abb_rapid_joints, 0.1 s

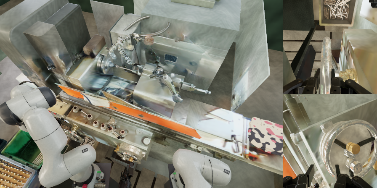R joints -19 -64 141 -128 -18 126 -98, 69 54 -17, 95 -14 -29, -20 45 -87, 44. L joints 32 39 15 -119 -28 131 -2, 334 623 -42, -10 -40 -91, 95 -31 3, 23. Camera -146 -50 1169, 57 2 -82, 2 -100 -2
T_ROB_R: MoveAbsJ [-18.7,-63.6,141.1,-127.9,-17.7,125.5,-97.7], vmax, fine, tool0;
T_ROB_R: g_MoveTo 43.6;
T_ROB_L: MoveAbsJ [32.3,38.6,14.9,-119.1,-28.5,130.5,-2.1], vmax, fine, tool0;
T_ROB_L: g_MoveTo 23.4;

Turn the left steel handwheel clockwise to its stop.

T_ROB_R: g_MoveTo 43.9;
T_ROB_L: MoveAbsJ [31.1,34.4,15.3,-123.5,-28.2,132.0,-2.6], vmax, fine, tool0;
T_ROB_L: g_MoveTo 13.2;
